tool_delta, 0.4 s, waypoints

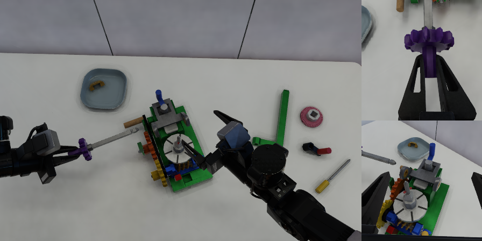R 47 660 246, -66 24 71, 73 0 68, 96. L -257 760 224, 71 62 33, 38 6 -92, 16. Camera 894, 0 93 38, 100 0 0

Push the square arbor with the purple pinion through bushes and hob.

R500500500500500500501 L512512509497503498484
